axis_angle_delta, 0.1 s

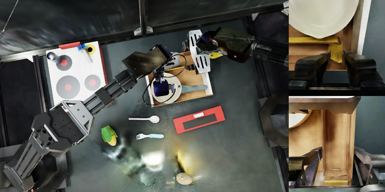R 293 -141 22, 1 20 -98, 100 2 1, 50. L 292 -16 36, 8 -1 -100, 0 100 -1, 22. Camera 131 54 767, 7 -2 -100, -19 -98 0

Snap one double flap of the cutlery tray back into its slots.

right position: 0.2 -0.7 -1.1; rotation: -0.85 0.45 -0.26 1.3; gripper: 4.5
left position: -0.2 0.1 -1.1; rotation: 0.86 0.51 0.06 1.1; gripper: 2.1
